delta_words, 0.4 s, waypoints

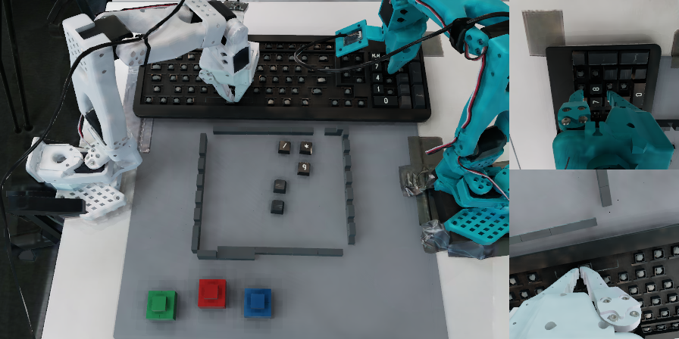R -53 557 381, 0 100 0, -97 0 23, 0. L 190 537 426, 2 100 1, -4 1 -100, 28. Camera 582, -1 91 42, 100 1 0

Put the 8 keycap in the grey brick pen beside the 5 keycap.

R down 5 tipaway 0 L right 3 down 8 tipaway 1 open 1
